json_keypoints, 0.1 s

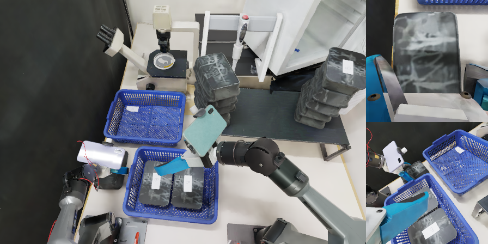R 186 57 284, 28 74 -61, 80 -53 -27, 126. L 228 334 39, 50 1 -86, 0 -100 -1, 126. Camera -81 7 915, 53 3 -85, 6 -100 0
{"right": {"points": [153.0, -31.8, 357.3, 127.7, 95.5, 303.3, 245.3, 18.3, 263.9]}, "left": {"points": [167.2, 333.2, 142.8, 227.3, 261.0, 38.3, 227.9, 407.3, 40.0]}}

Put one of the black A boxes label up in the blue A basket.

{"right": {"points": [153.0, -32.0, 357.1, 127.3, 95.5, 303.5, 245.7, 18.0, 263.8]}, "left": {"points": [167.0, 333.1, 140.1, 225.8, 260.3, 35.1, 226.0, 407.3, 36.1]}}
